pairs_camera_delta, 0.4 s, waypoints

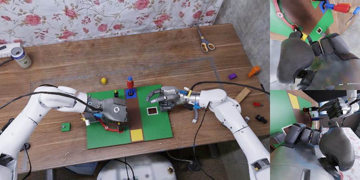R 67 49 941, -82 49 -30, 40 13 -91, 28, tips -68 -146 225, -64 -183 227, -24 -140 128, -9 -151 127, 10 -155 115. L -75 130 947, -3 19 98, 97 -22 7, 30, tips -68 153 208, -66 191 208, -31 151 116, -11 156 108, 6 158 101. Camera 1037, 0 -45 -89

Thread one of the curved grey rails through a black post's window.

R: position x=+6 y=-2 z=-6 rotation rx=+3.9 ry=+3.7 rz=-0.8 grip=+3 thumb thumb_x=+0 thumb_y=-1 thumb_z=+0 index index_x=+0 index_y=+0 index_z=+0 | L: position x=-1 y=+1 z=+0 rotation rx=+0.0 ry=-0.1 rz=+0.0 grip=+2 ring ring_x=+0 ring_y=+0 ring_z=+0
